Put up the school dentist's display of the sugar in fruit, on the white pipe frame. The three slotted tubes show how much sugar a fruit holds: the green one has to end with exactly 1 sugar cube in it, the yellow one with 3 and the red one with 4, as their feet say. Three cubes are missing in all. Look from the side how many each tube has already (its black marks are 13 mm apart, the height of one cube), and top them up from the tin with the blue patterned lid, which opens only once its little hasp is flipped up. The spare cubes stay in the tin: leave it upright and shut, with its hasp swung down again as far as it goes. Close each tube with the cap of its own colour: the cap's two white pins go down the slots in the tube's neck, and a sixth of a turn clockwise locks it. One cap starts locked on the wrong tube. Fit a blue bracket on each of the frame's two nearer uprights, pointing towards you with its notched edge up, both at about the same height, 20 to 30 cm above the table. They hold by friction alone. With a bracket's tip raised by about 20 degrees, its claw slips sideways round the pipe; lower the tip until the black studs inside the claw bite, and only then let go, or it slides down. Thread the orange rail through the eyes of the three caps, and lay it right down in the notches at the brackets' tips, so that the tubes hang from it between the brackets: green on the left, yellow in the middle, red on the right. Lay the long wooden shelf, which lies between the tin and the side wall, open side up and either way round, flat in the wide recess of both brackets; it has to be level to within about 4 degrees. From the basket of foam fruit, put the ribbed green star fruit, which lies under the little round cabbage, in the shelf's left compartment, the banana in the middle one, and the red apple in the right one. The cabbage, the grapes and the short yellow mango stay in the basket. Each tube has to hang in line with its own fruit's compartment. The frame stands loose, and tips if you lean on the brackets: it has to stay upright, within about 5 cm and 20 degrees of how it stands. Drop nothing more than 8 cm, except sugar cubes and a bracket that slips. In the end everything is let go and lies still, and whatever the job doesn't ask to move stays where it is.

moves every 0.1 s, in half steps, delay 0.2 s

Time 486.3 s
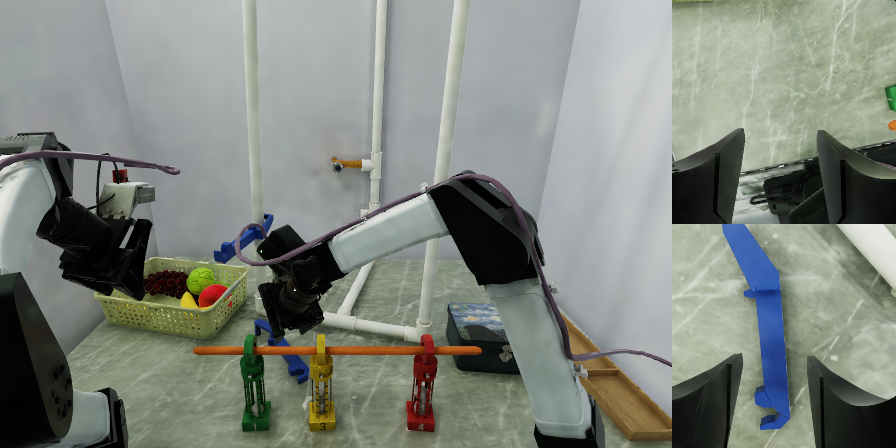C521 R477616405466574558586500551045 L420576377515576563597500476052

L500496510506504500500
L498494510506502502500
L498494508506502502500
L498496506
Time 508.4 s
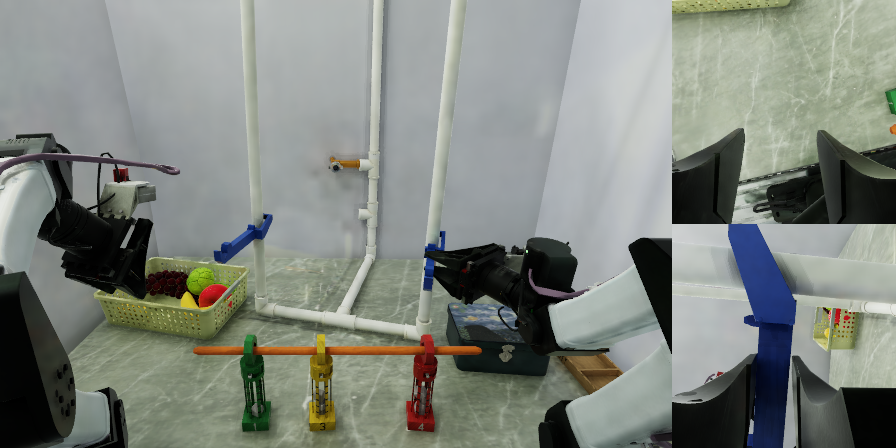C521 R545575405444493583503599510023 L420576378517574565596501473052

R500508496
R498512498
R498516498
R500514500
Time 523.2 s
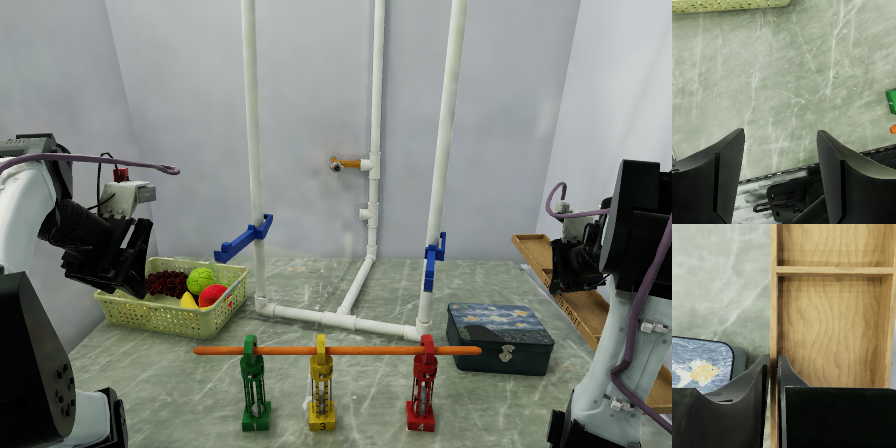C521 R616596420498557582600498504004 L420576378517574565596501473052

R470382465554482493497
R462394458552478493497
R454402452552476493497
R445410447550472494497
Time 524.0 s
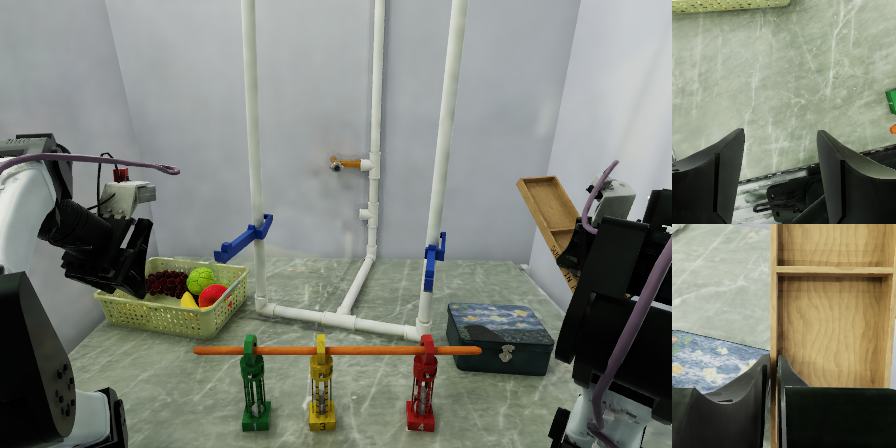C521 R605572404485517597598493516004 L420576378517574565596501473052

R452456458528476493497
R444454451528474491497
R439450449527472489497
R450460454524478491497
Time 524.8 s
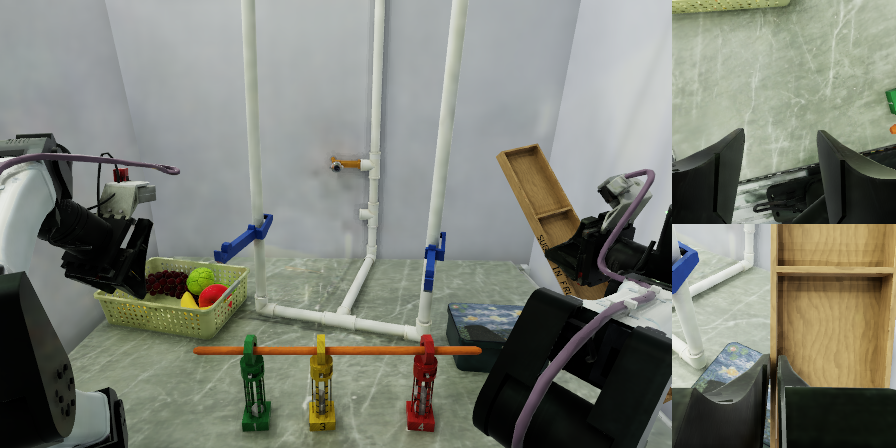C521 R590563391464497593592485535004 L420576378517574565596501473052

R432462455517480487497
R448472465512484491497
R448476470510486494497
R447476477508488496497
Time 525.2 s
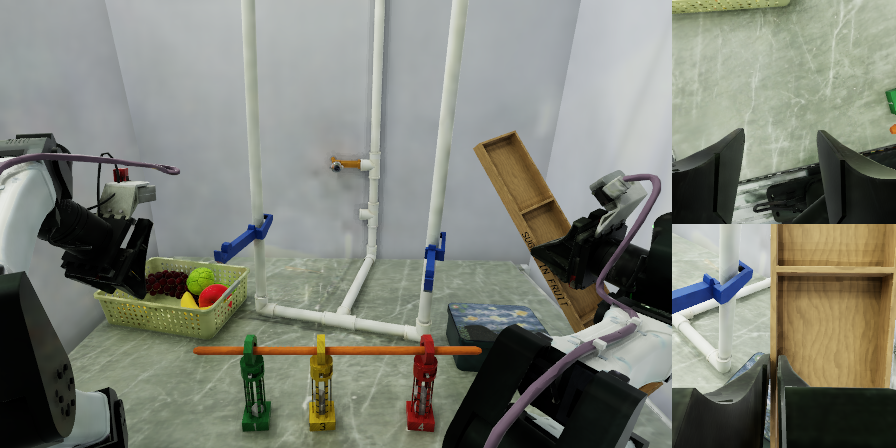C521 R579559384453492588586476545004 L420576378517574565596501473052

R437474479509490488497
R429474483511490481497
R431472489503496480497
R446474499495506478497
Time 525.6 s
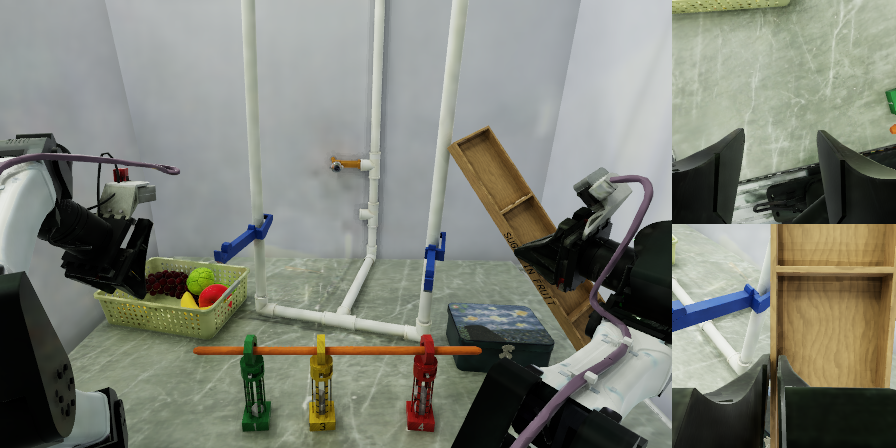C521 R567556379442493581578466553004 L420576378517574565596501473052

R448476509489510479497
R436472507488512469497
R438476503486508461497
R461492514484516459497
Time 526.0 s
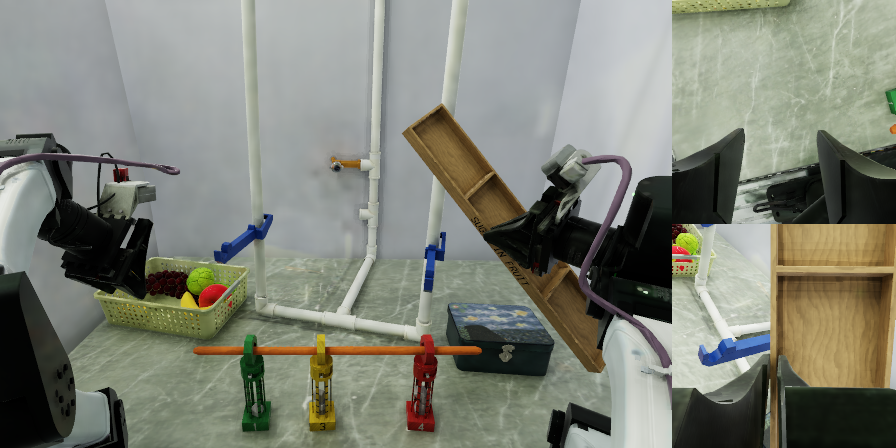C521 R551546374429493570566459563004 L420576378517574565596501473052

R485502531486524461497
R486500535488522463497
R477486527492514464497
R475468519499508474497
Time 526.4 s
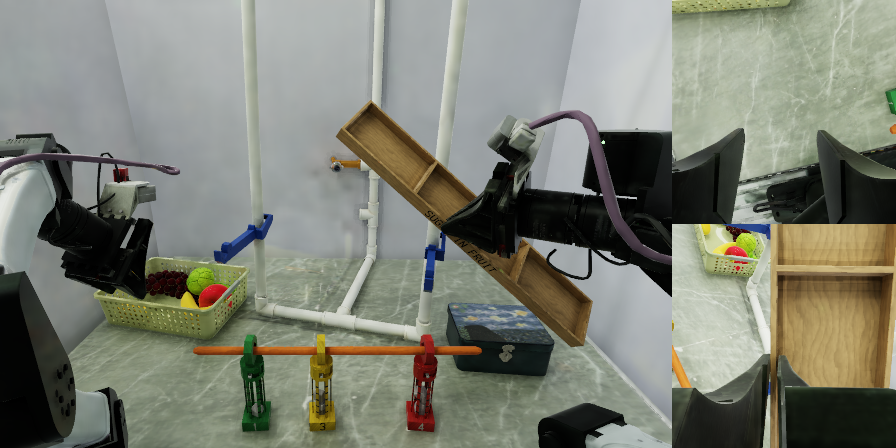C521 R538544371421510560551457574004 L420576378517574565596501473052

R463460514497502478497
R457462516493498478497
R447462521489498479497
R437466525485494481497
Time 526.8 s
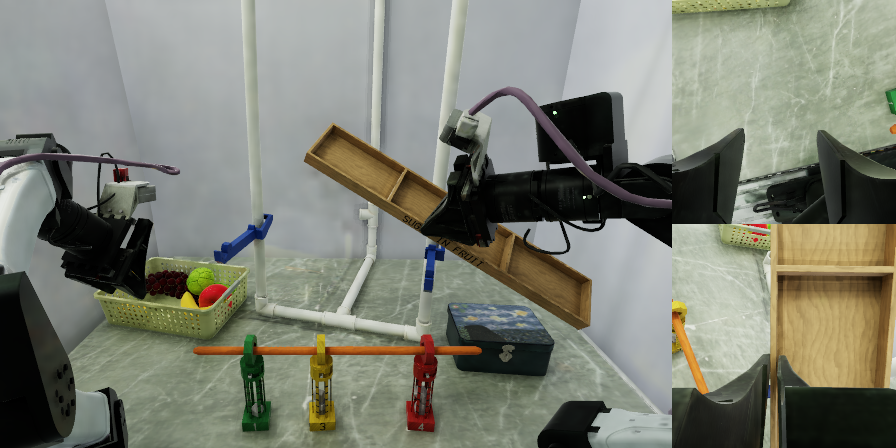C521 R530544371422530555540457581004 L420576378517574565596501473052

R438484535481498483497
R438492541477498485497
R436500547475500487497
R434498547476498491497
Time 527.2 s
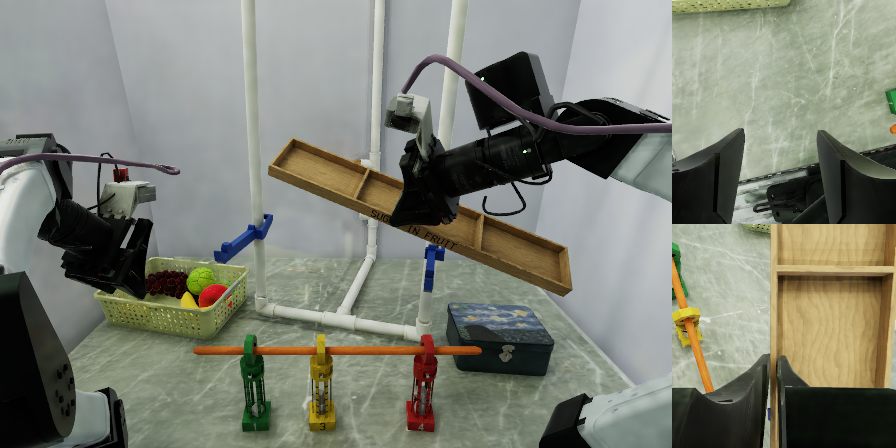C521 R518545377425547546531463588004 L420576378517574565596501473052

R450492535484498497497
R452496536482498499497
R452500540482500499497
R456492540486500501497
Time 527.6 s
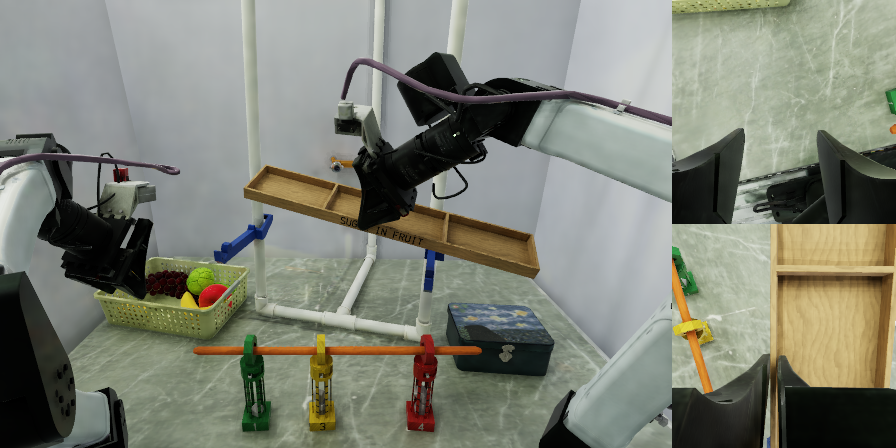C521 R508549383429560537526474593004 L420576378517574565596501473052

R454502546484500499497
R460506540484500499497
R462500540484502499497
R473496529490502502497
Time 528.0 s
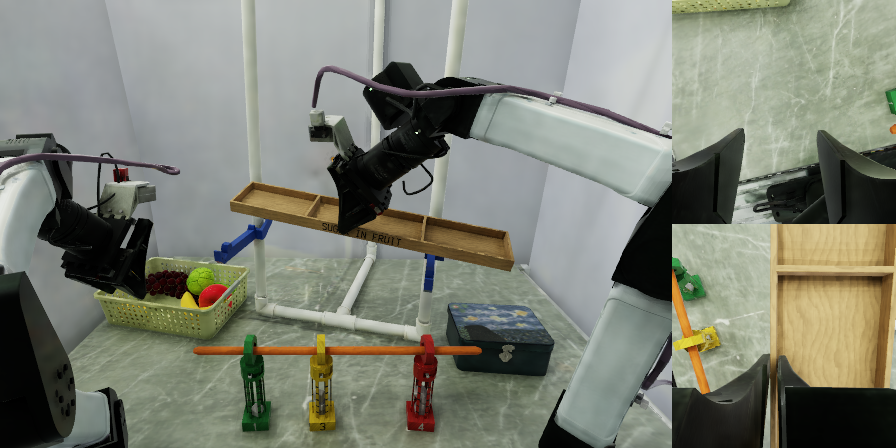C521 R501552389431566531525482595004 L420576378517574565596501473052

R479494523492500502497
R485490519492500502497
R483486523494500502497
R485488523
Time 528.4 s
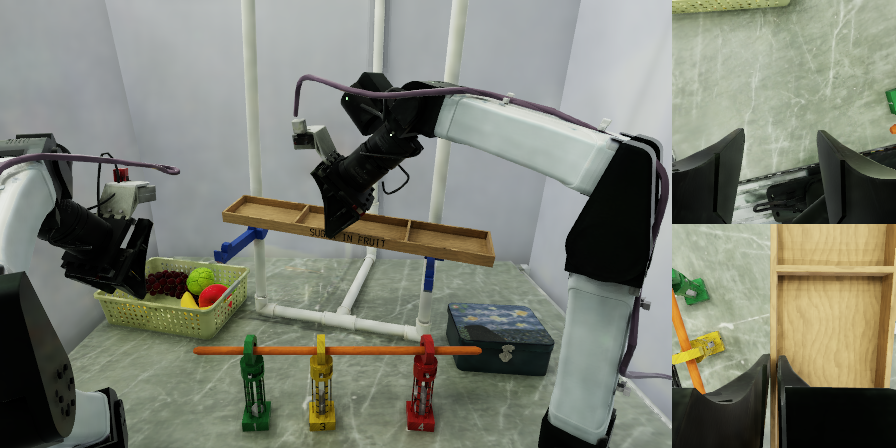C521 R496556393433570525525488596004 L420576378517574565596501473052

R491494516496502502497
R493490514496502502497
R491486516496502504497
R489484521496502504497
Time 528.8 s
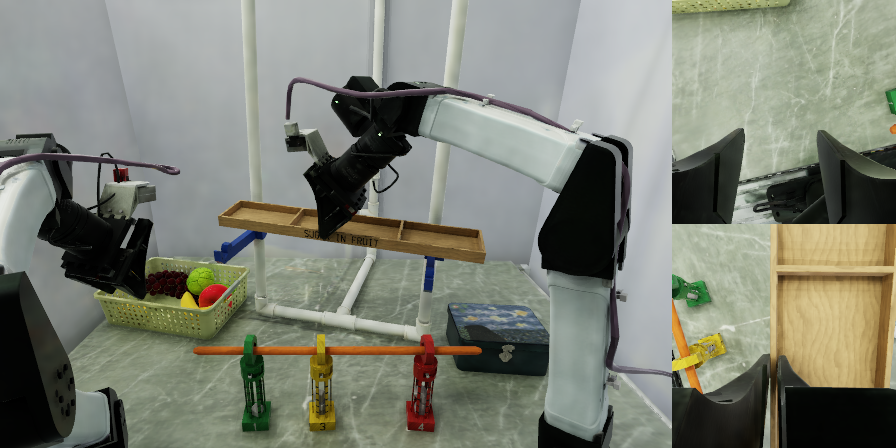C521 R494558395435572522524492597004 L420576378517574565596501473052

R493486516
R497486512
R500484506
R502480504
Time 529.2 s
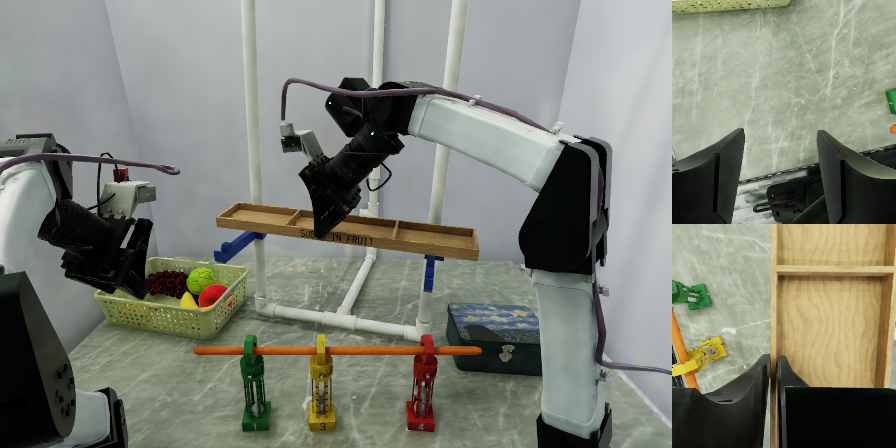C521 R492559397435573520524494597004 L420576378517574565596501473052

R500480506502502506497
R500478506502502506497
R500480506502500506497
R500486506
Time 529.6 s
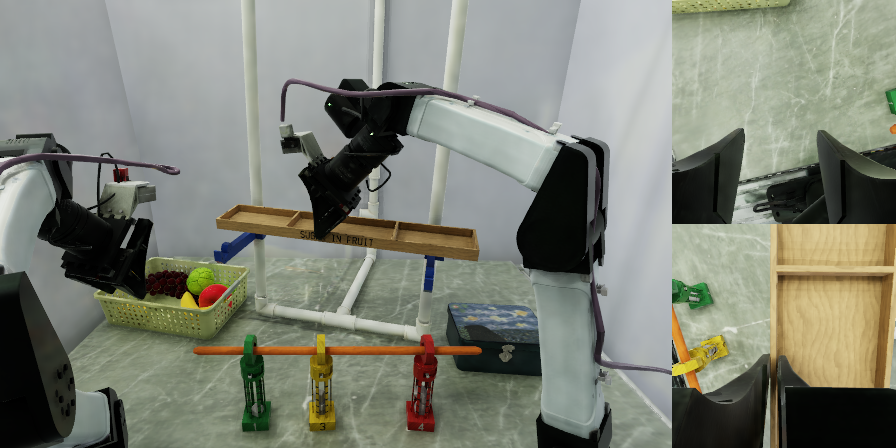C521 R492558397435573520525495597004 L420576378517574565596501473052

R500496502
hold
hold
R489508511496500498497
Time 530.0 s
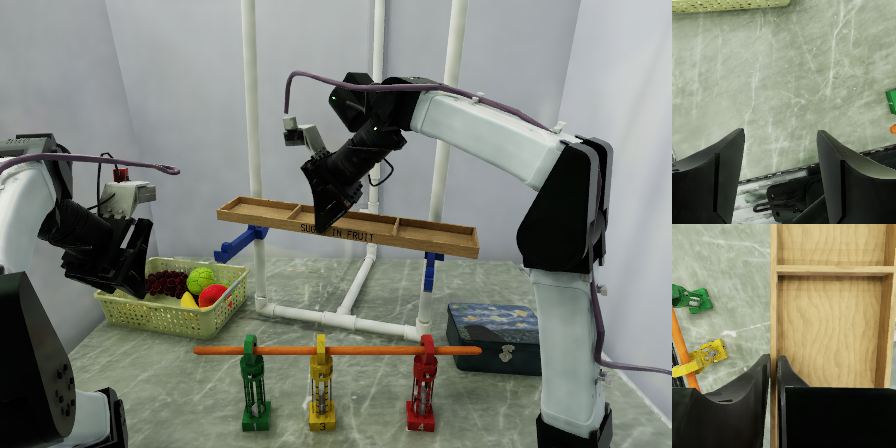C521 R492556398433571521525495597004 L420576378517574565596501473052

R481512519494500496497
R475516523492498496497
R483520519490498494497
R493520512492498494497
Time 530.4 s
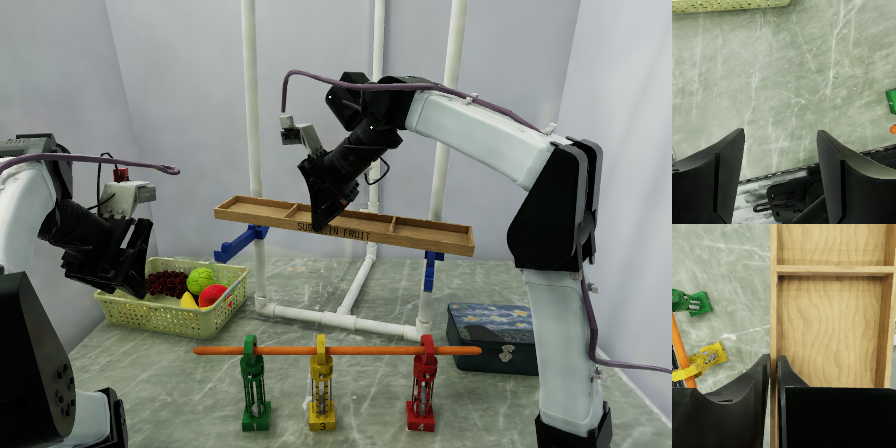C521 R489556401433572520525496597004 L420576378517574565596501473052

R496514508494500496497
R496510506
R494510506
R496514506
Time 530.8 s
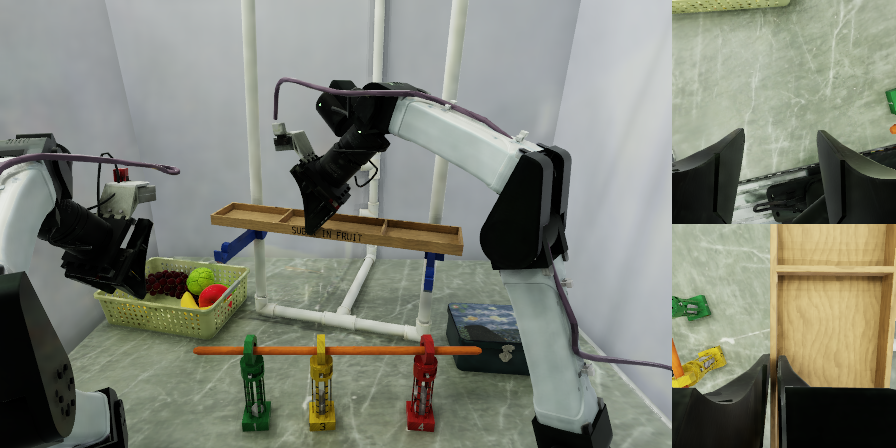C521 R488559403434573517524499597004 L420576378517574565596501473052

R498516504
R500514504
R500514504
R500508504
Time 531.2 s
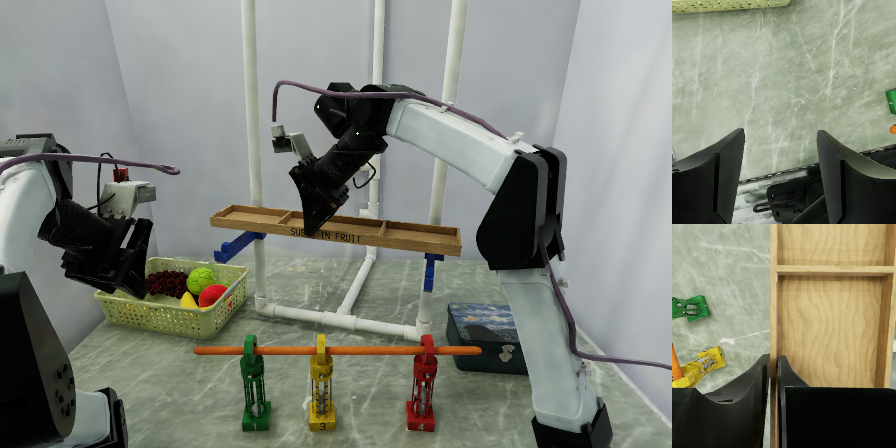C521 R487560403435574517524499597004 L420576378517574565596501473052

R498502504
R498502502
hold
hold
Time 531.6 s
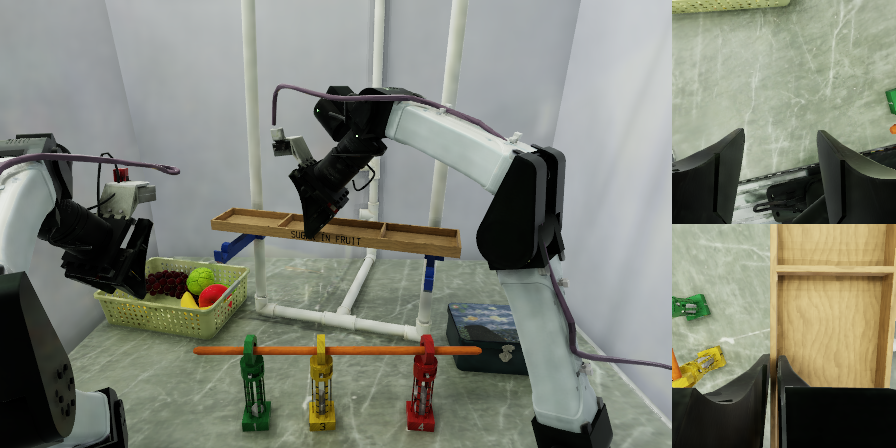C521 R487561404435574517524500597004 L420576378517574565596501473052

R502496500
R502490500
R502492498
R502492498
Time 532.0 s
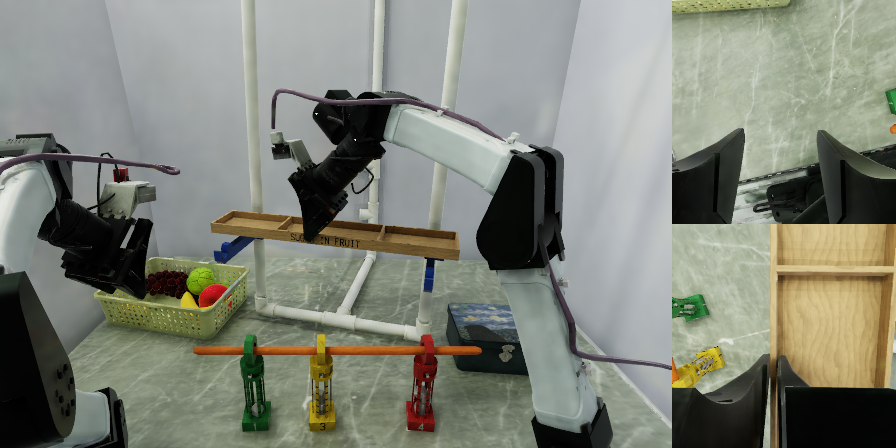C521 R487562404435574516524500597004 L420576378517574565596501473052

R502492498
R502492498
R502492498
R502492498
R502494498
R502494498
R502494498
R502494498
R502496498
hold
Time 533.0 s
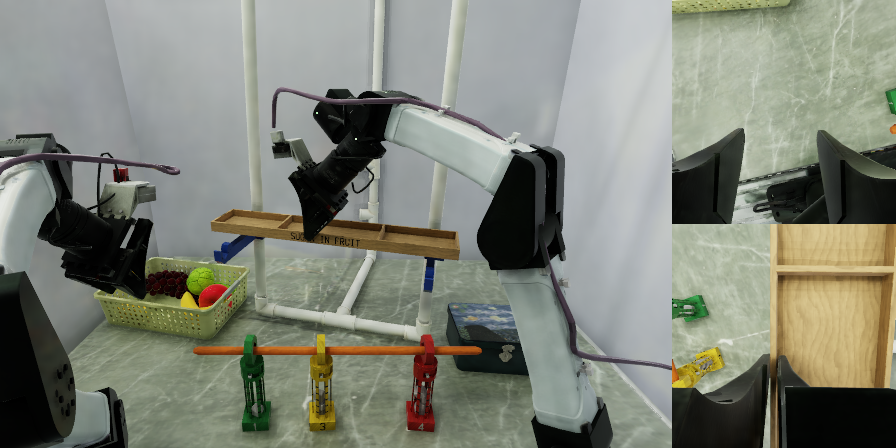C521 R487562404435574517525500597004 L420576378517574565596501473052

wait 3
R498506500
R496510500
R496516500
R494522500
R492518500
